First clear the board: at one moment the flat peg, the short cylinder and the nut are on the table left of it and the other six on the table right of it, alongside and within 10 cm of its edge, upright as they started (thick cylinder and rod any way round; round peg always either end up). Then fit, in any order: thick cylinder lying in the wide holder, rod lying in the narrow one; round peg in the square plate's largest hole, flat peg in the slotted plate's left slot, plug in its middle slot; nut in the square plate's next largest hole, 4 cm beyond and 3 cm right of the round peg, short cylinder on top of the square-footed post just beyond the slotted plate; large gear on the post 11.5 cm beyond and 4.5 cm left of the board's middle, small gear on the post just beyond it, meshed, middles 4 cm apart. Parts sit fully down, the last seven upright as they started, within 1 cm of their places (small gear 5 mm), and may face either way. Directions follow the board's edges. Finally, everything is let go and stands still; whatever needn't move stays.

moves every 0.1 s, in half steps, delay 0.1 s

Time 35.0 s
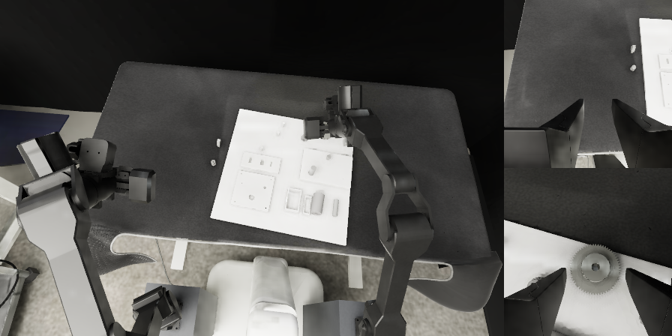C565 R563698382494582557599501510052 L436649320510577563599499487024

hold
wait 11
R501514508498498500500
R501526514
R499536514
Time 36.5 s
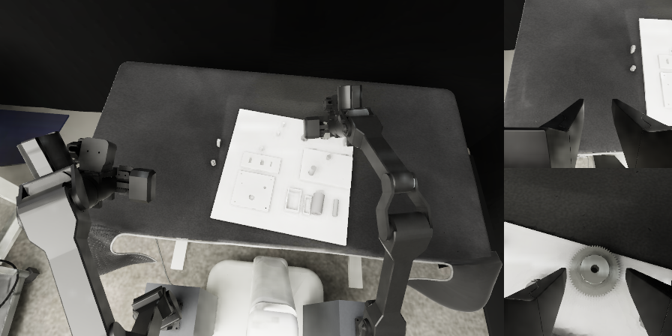C565 R564699383494582557599500510052 L436649320510577563599499487024

R499536514
R497528512
R499516510
R498508502500498500472
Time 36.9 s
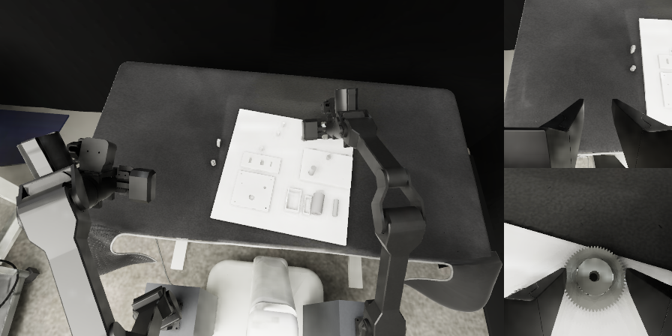C565 R564706386494582557599500510052 L436649320510577563599499487024

R498502500502498500472
R498504498500500500485
R500500500500500500495
R498504498498500500495
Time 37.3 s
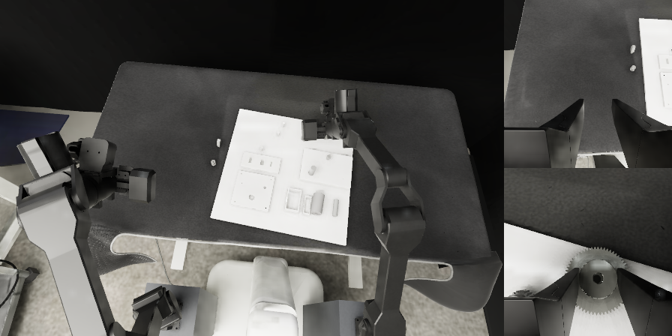C565 R563706386494582557599500511030 L436649320510577563599499487024

R500504498498500500495
R502484498500500500505
R502464498
R512462495
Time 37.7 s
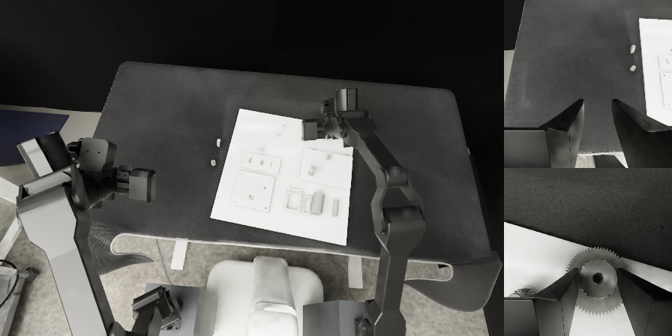C565 R563704386494582557599500511030 L436649320510577563599499487024

R521474490
R517492490
R506500497
hold
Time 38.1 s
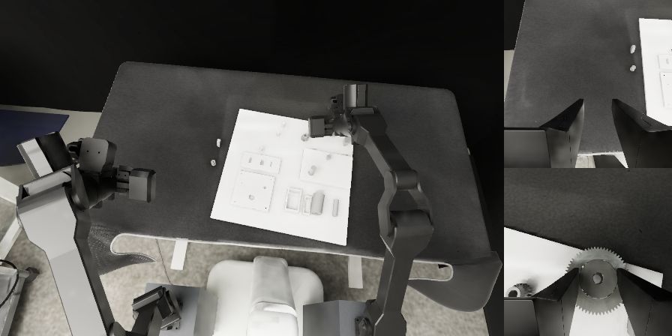C565 R567700385494582557599500510030 L436649320510577563599499487024

hold
hold
hold
hold
R496502498
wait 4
R519490492500504500500
R536478482500506500500
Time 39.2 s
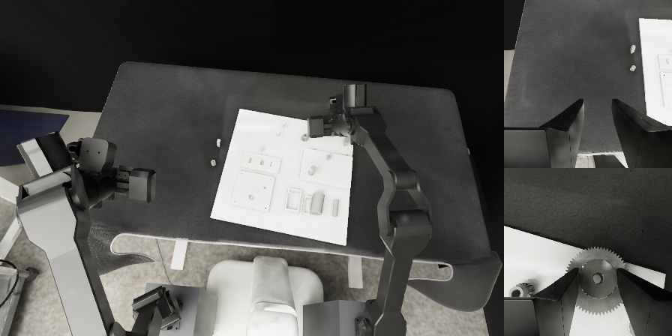C565 R567700384494582557599500510030 L436649320510577563599499487024

R577482468498514500500
R602488458498522500500
R608500455500524500500
R598508458500524500500
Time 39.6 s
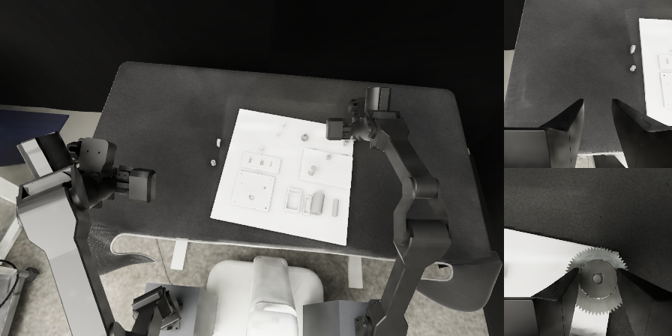C565 R582696378500582557600500500030 L436649320510577563599499487024

R573524469500518500500
R558544476500516502500
R529550487500510502500
R516546494500506500500
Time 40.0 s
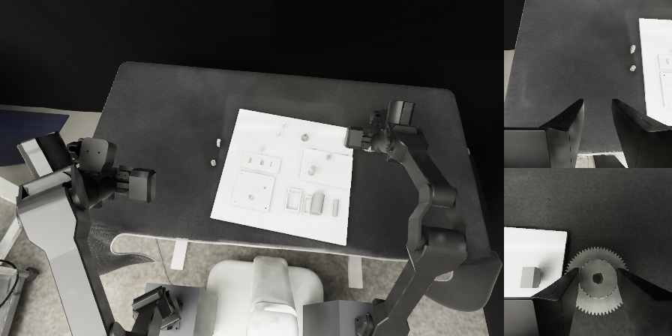C565 R596702372506582557599501488030 L436649320510577563599499487024

R504532500
R502520500
R500508502
R500506500
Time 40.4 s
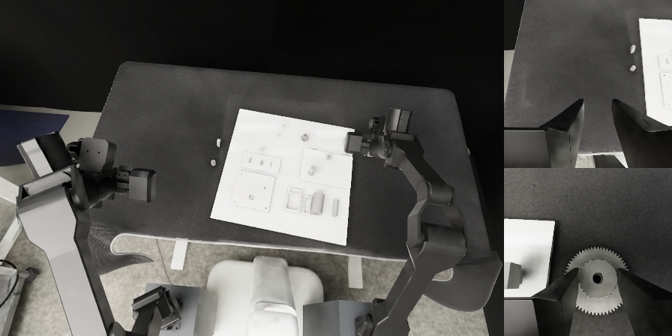C565 R597708371507582557599501486030 L436649320510577563599499487024

hold
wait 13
R502500498498500500514
R502500498500500500512
R498500500500500500506
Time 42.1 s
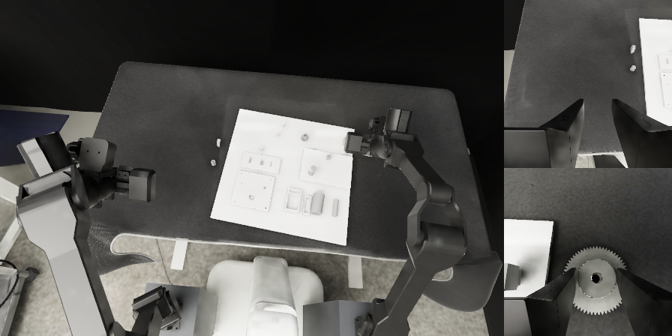C565 R597708371507582556599501486040 L436649320510577563599499487024

R498496502
hold
hold
R498496500
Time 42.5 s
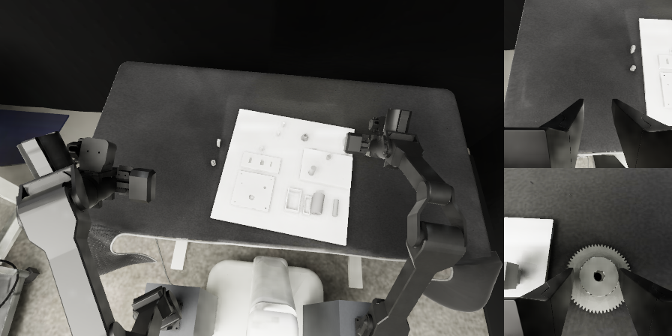C565 R597708371507582556599501486040 L436649320510577563599499487024

R498496500
R497484494
R495468490
R485464487
R475464488
R438476498500490500496
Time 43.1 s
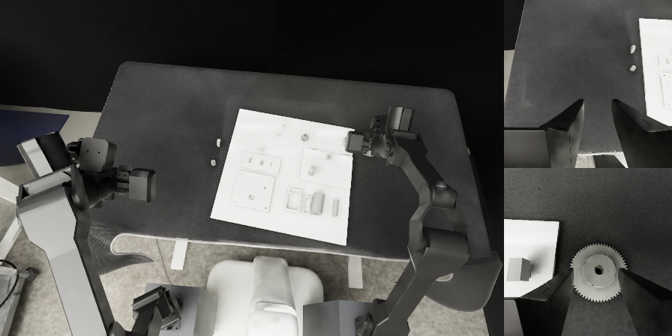C565 R596703369507582556599501486040 L436649320510577563599499487024

R406486509500482500500
R383488518502474500500
R379486518502470500500
R375490518500468500500
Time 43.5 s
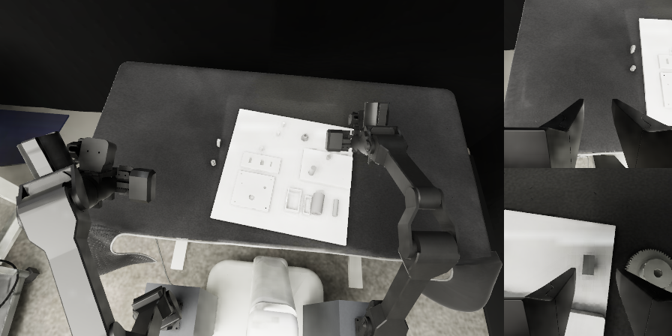C565 R577700371500582557600500499036 L436649320510577563599499487024

R375488518500468500500
R391492513500474500500
R411492511502480500500
R438494508500488500500
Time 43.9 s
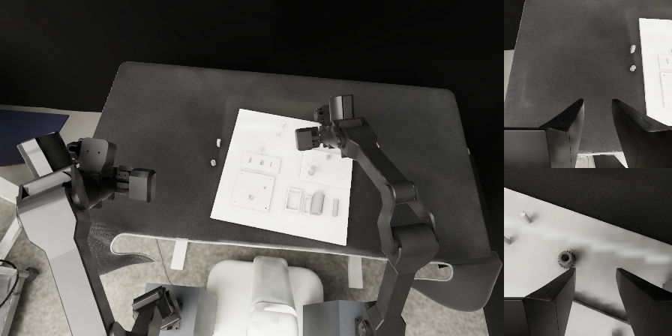C565 R554698375489582556598500519036 L436649320510577563599499487024

R458496506500494500500
R480496502
R492494501
hold
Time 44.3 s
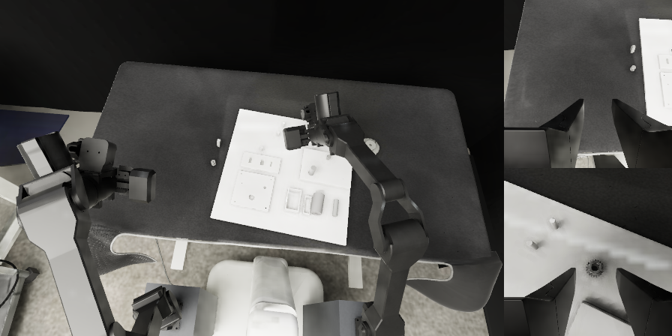C565 R547698376487582556597500523036 L436649320510577563599499487024

R500496502
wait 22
R498502498
hold
hold
hold
hold
hold
hold
hold
hold
hold
hold
hold
hold
hold
R499512508
R499534512
R498540516
R497542514
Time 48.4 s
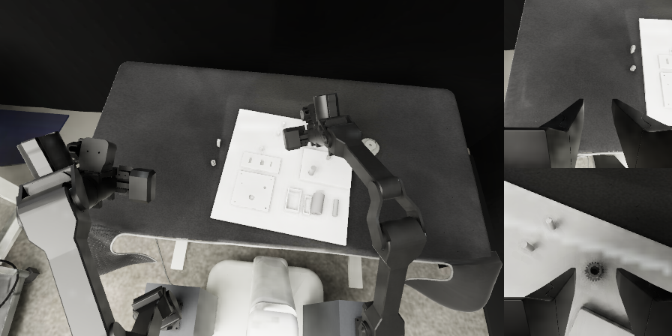C565 R547701377487582556597500523036 L436649320510577563599499487024

R497530512
R499518508
R500506504500500500473
R498502500500500500473
